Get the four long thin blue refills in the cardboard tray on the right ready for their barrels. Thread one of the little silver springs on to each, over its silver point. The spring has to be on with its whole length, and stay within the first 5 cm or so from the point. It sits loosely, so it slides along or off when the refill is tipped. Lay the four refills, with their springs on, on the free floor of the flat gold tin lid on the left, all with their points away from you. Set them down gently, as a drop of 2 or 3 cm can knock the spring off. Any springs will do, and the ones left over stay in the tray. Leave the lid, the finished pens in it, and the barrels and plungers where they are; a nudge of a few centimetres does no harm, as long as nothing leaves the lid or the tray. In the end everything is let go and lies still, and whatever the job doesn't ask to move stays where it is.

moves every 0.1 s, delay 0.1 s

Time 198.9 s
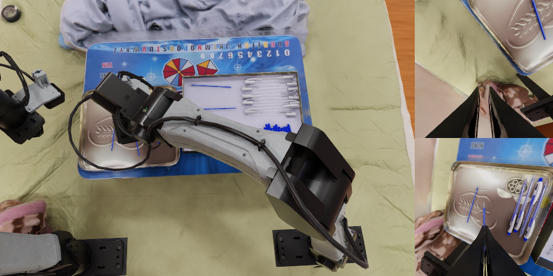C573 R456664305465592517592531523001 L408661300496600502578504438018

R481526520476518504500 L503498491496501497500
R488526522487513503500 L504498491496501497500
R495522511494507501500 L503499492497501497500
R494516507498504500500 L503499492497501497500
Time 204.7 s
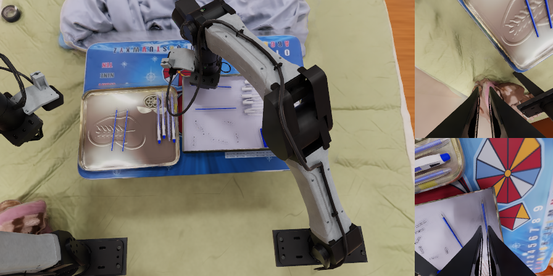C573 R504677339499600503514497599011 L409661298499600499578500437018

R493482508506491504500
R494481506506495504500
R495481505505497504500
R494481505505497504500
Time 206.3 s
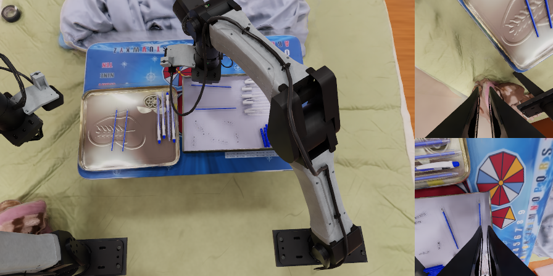C573 R502672342494599509504491600011 L409661298499600499578500437018

R501504500
R501504500
R501504500
R501504500
R501504500
R500503500
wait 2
R500498500
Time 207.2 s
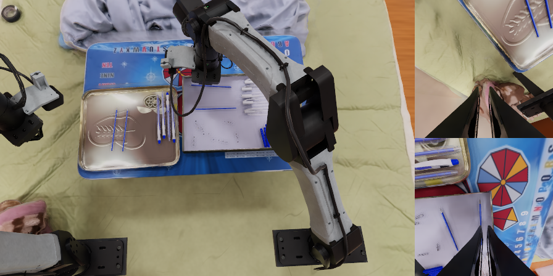C573 R503674341495600508504492600011 L409661298499600499578500437018

R500497500
R500498500
R500498500
R500498500
R500498501
R500498500
R502501497498501498500
R504503493496501497500
R504509495495502497500
R503518496495502496500
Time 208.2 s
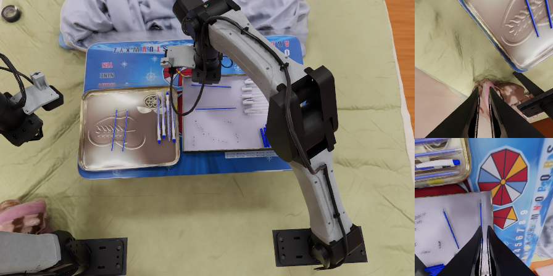C573 R503673341496600507504493600011 L409661298499600499578500437018

R503524496495502496500
R504525495495502496500
R503518496496501497500
R503514496497501497500
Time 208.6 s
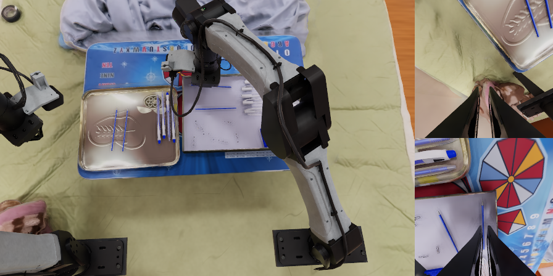C573 R503678340498600503505497600011 L409661298499600499578500437018

R502511497497501498500
R502509498498501498500
R502507498
R502506498
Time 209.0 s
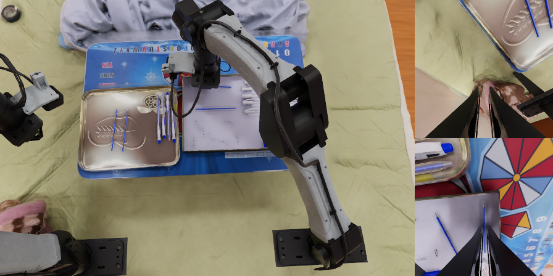C573 R503680340499600502505499600011 L409661298499600499578500437018

R502505498
R502505498
R502505498
R502505498
R501503499
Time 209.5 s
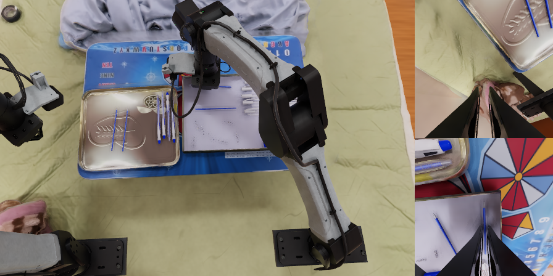C573 R504680340499600501505499600011 L409661298499600499578500437018

R501503499
R501503499
R501503499
R501503499
R501502499
R501503499
R501503499
R501502499
R501502499
R500502499499500500495
R501502499499500500495
R501502499
R500502499
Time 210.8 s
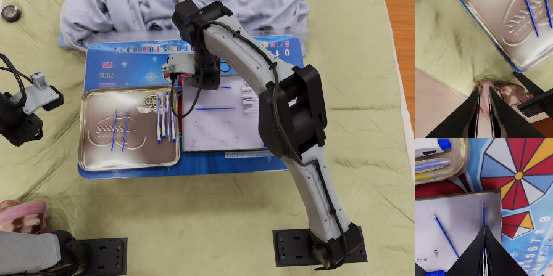C573 R504680340500600501506499600003 L409661298499600499578500437018

R500502499
R500502499
R500502499500500500496
R500502499
R501502499
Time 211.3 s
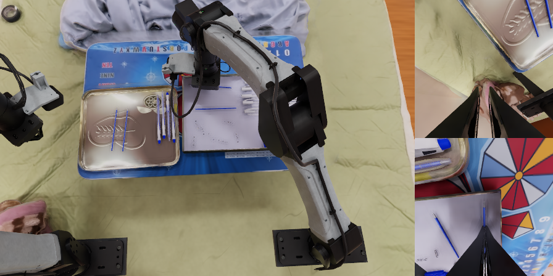C573 R504680340500600501506499600001 L409661298499600499578500437018

R501502499
R500502499
R500501499500500500509 L502500500
R501499499 L503500501500501500500
R501487498501500501500 L513500502501504500496
R501476497503500502500 L523500504501507500500
R502460495504500503500 L541500506501512500500
R503446493505501505500 L554500506502516500500
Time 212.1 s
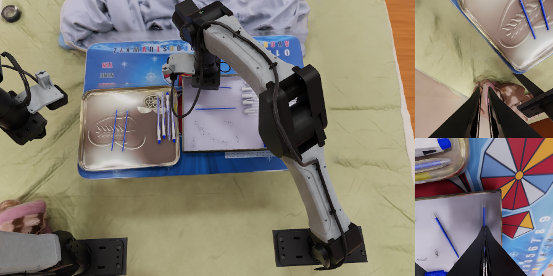C573 R504680339501600500506500600001 L412661299499600499575500434015

R510437492504507508500 L569500505502519500500
R516432492503513510500 L577499505502521500500
R530443486497523511500 L586498506503523500500
R543458483490531512500 L590497508503524500500
